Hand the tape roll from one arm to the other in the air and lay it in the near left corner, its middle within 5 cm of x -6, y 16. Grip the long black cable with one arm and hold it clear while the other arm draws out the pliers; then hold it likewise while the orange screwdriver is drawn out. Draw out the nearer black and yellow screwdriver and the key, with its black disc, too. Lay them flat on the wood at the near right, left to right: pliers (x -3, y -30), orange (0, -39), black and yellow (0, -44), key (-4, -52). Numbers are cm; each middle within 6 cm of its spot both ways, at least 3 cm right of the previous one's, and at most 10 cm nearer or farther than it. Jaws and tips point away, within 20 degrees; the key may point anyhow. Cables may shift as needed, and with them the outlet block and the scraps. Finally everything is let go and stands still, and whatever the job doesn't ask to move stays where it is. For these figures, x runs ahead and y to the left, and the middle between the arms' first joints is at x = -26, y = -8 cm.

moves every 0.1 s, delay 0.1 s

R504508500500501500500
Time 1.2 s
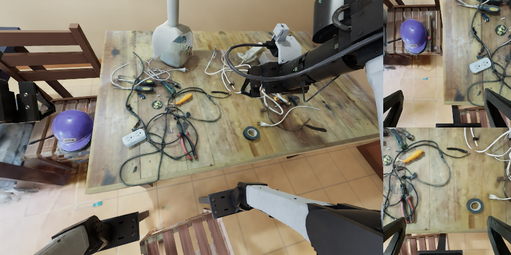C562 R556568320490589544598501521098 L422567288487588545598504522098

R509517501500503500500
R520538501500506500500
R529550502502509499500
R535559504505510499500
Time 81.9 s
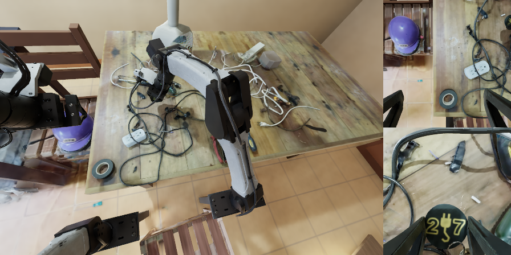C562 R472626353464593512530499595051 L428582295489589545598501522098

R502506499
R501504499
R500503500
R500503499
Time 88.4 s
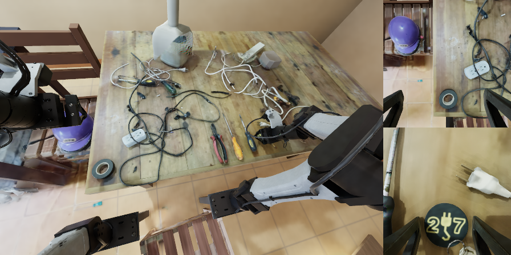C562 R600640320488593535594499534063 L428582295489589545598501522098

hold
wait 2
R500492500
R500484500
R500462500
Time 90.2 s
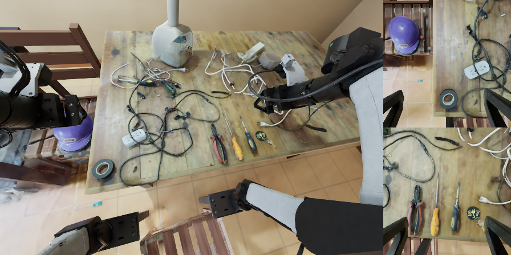C562 R572582322486589543596501529094 L428582295489589545598501522098

R491477492501508498500
R498485494502506498500
R501489496503504497500
R503490498503503497500
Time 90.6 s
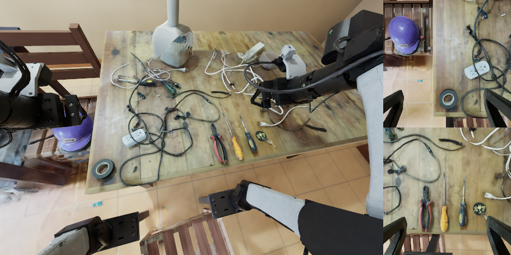C562 R568578320487590541597504524096 L428582295489589545598501522098

R503490499504502496500
R503489500504501496500
R503489501505501496500
R502490501505500496500
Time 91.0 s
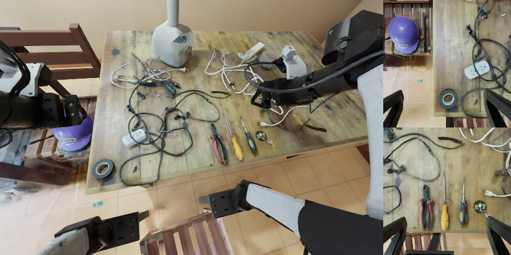C562 R568577319488590541598503522096 L428582295489589545598501522098

R501493500504500497500
R501496502
R502498504
R501500504
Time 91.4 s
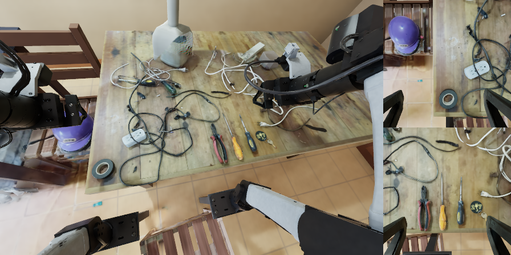C562 R568575319490589544598500522096 L428582295489589545598501522098

R501500503
R500501502
hold
hold
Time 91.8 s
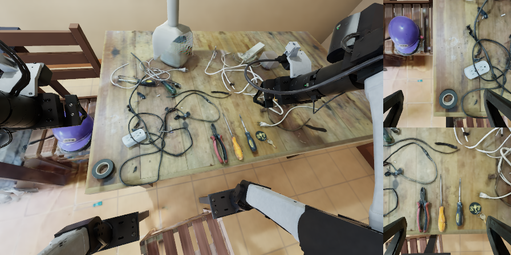C562 R569575319491589545598499522096 L428582295489589545598501522098

hold
hold
hold
hold
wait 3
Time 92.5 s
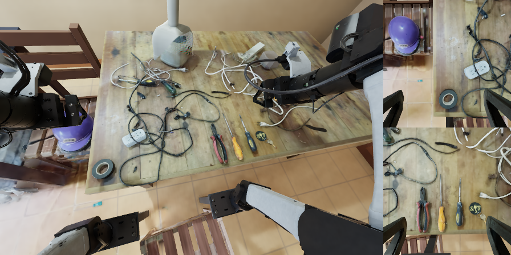C562 R569575320491589545598499522096 L428582295489589545598501522098

hold
hold
hold
hold
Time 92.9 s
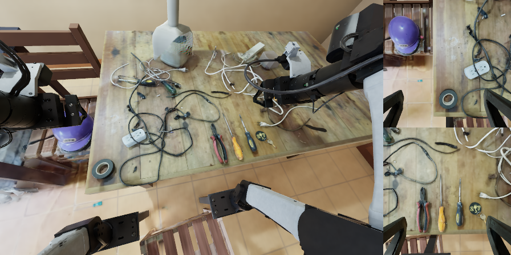C562 R569575320491589545598499522096 L428582295489589545598501522098

hold
hold
hold
hold
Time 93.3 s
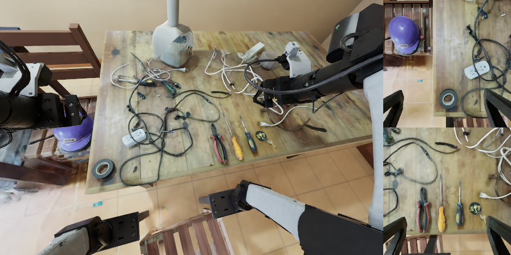C562 R569575320491589545598499522096 L428582295489589545598501522098

done
